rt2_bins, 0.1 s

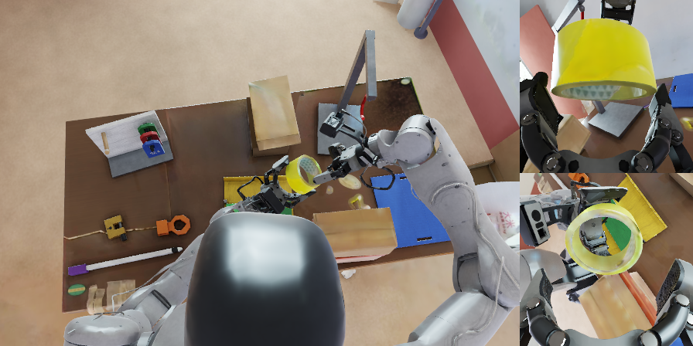R 461 -132 278, -9 73 -68, 78 -37 -50, 119. L 461 -88 226, 58 -72 38, -60 -69 -41, 102. Camera 74 -3 1224, 35 2 -93, 10 -99 1

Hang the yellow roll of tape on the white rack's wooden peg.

0 128 127 129 128 128 128 0 124 135 124 128 129 129 125
